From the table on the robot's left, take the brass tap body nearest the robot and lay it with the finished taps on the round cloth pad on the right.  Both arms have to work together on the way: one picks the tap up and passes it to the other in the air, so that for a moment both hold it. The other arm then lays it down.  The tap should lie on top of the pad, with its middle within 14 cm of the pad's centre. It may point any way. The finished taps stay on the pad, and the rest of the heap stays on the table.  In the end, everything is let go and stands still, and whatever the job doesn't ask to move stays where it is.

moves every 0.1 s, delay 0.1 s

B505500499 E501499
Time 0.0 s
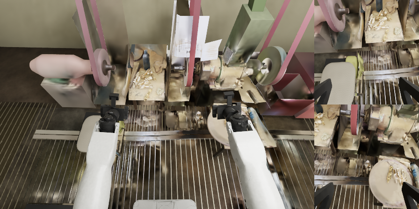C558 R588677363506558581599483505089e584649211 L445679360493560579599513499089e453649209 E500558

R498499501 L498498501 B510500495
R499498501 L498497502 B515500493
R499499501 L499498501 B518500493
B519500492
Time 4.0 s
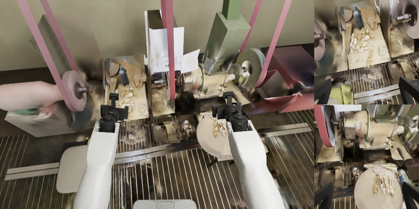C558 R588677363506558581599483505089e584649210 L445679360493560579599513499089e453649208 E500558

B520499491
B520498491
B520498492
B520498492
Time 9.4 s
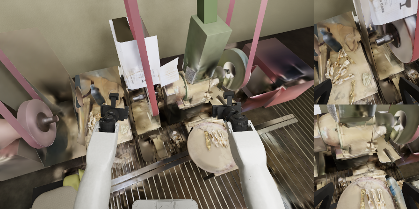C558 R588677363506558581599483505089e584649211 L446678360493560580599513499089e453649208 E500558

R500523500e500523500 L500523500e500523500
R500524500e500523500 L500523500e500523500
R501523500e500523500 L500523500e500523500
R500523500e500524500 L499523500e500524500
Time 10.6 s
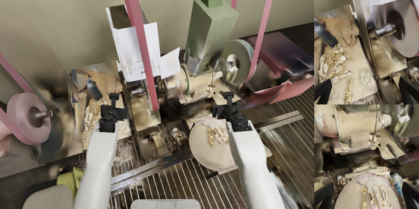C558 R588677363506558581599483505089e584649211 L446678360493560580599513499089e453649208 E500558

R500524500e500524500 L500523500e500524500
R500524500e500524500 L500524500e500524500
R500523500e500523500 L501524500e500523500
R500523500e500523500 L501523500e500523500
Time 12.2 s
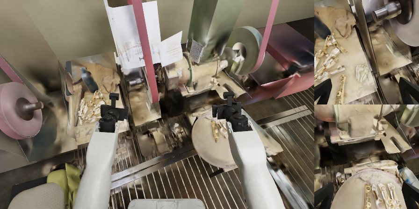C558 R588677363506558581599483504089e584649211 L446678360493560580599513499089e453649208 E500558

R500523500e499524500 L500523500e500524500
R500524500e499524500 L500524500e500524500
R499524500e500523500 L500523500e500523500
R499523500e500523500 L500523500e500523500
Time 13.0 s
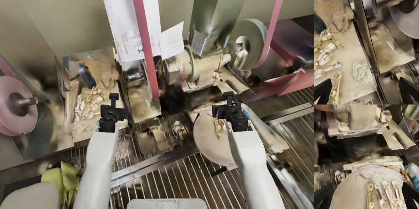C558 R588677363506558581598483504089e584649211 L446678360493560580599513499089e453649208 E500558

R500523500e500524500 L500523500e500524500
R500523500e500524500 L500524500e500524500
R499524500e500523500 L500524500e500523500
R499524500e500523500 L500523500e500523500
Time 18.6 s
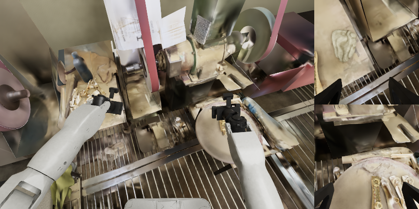C558 R588680363506558581599484504089e583649211 L443692365509590542598499482062e405626240 E500558

R500498499e500501500 L336562477453484508500e454375609
R500498500e501506500 L328559479457482509500e459389597
L324555479460481511500e464400585
R501504500 L324547481464480511500e468409574
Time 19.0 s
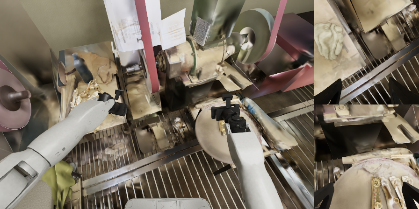C558 R588681363506558581599484504089e583649210 L447700363512595530597495477062e400617252 E500558

R501502500 L324537485468479512500e472419564
L328528489472479512500e476428554
L337520493476479512500e479438545
L351512497481481511500e483449536
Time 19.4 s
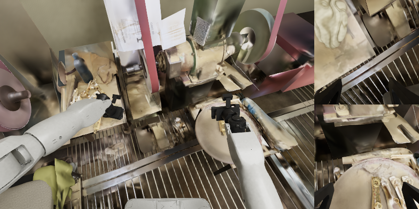C558 R588681363506558581599484504089e583649210 L438708359510598515598493479062e396607261 E500558

L371503501486483510500e486459528
L399495506491486508500e488469520
L433489509496491505500e491480512
L471489511501496502500
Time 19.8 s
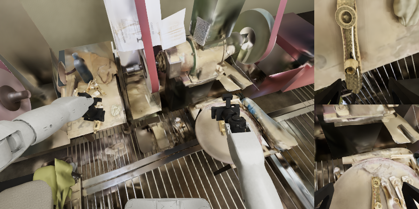C558 R588681363506558581599484504089e583649211 L406713357500600501600500493062e393597268 E500558

L500495507
R500502500 L509503500
L505504498
L502504498
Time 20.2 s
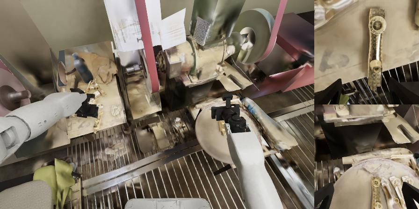C558 R588681363506558581599484504089e583649211 L401709360499600502600501496062e392594269 E500558

L502504498
L502503499
L501502500
L501502500
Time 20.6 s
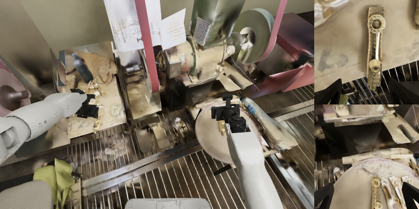C558 R588681363506558581599484504089e583649210 L401709359500600502600501496062e392595269 E500558

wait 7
L503505494
L506509488
L506519483499500501500
L503527481
L499531487
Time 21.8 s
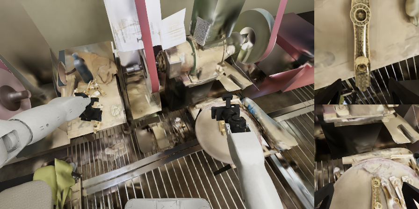C558 R588681363506558581599484504089e583649211 L406714355501600502600499495062e393597267 E500558

L499533494
L502528499
L503521501
L501510502500500500460
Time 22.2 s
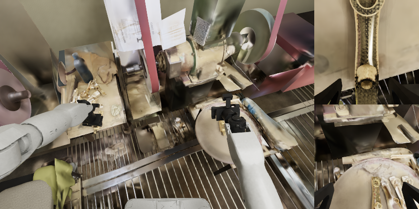C558 R588681363506558581599484504089e583649211 L405724352499600501600501495062e397602268 E500558

L499504501500500500460
L498501501500500500460
L498501501500500500471
L498501500500500500473
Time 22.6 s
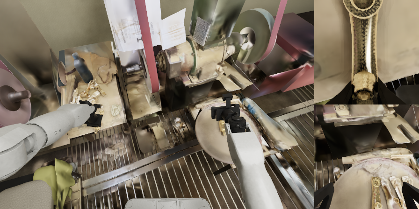C558 R588681363506558581599484504089e583649211 L406726353499600501600501495027e399603269 E500558

L497501500500499500473
L498501500500500500473
hold
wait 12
R494500496500498501466 L500488500
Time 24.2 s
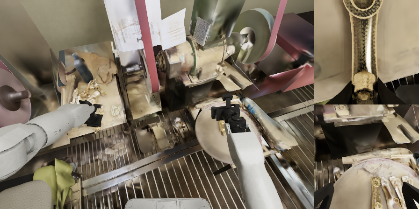C558 R588681363506558581599484504089e583649210 L406726353500600501600500495027e398602268 E500558

R489498493501497503466 L500475500
R480495489501494505478 L501456499501499499490
R474496484501493506500 L502440508504499499490
R469495481501491507500 L517439509509501495490
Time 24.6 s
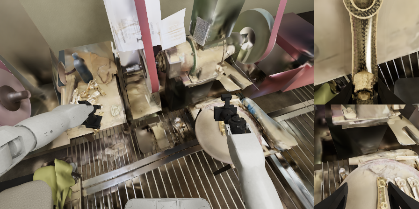C558 R582678361499557582599488509052e583649208 L408718348500600498600500494027e391598264 E500558

R469493480502491508500 L531448504513503493490
R470493480502491507500 L548467494515505490490
R470493480501491507500 L555479488515506489490e481489480
R468493480501490508500 L557485488516506489490e486495482
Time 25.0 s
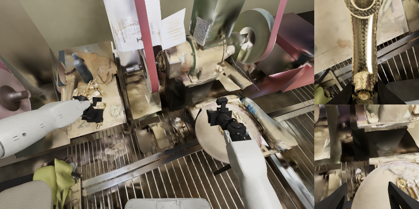C558 R570675354484554582598498521053e584649201 L421700349510598516599492489027e380590256 E500558

R470491481502490508500 L559485487516506489490
R470492480502490507500 L559482493517506488490
R469493480502491507500 L557481495517505488490
R469492480502491507500 L558482493517505488490
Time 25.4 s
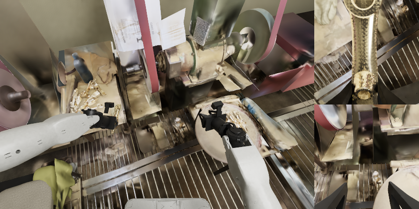C558 R558671346467550580594507534053e586648195 L444696342526590534596481478027e376589249 E500558

R468492480501491508500 L560482491517506488490
R469492480501490508500 L561483490517506488490e505519488
R470492480502490507500 L562483491517505488490e508523490
R470492480502491507500 L565483491518505487490
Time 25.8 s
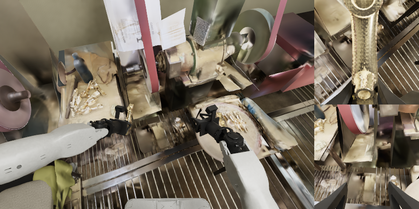C558 R545667339452544576587516546053e586647190 L464690339541576551591474466027e377593246 E500558

R469492480502491508500 L571484485516507486490
R468492480502491508500 L569483487516507486490
R469492480501491508500 L566480492517506487490
R472492482501491507500 L565480492517506487490e523533497
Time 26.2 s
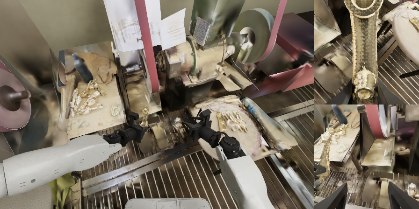C558 R533663331438536570579524557053e587646187 L487686334556556561583470453027e382602244 E500558

R475493484502492506500 L566480489517506487490e526536496
R481495488502494504500 L556482491515505488490
R486497490501495504500 L545490488510504490490
R493499494500497502500 L524491499506502494490
